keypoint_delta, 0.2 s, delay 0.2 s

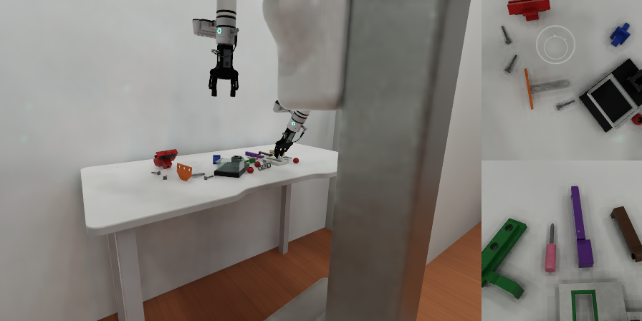R 170 236 1076, -31 87 39, 78 0 63, 22. L -53 -19 808, -5 100 6, 80 0 60, 62. Camera 273, 0 24 97, 100 0 0

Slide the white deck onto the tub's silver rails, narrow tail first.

R497505504504501503494501495 L500500500500500500500500500
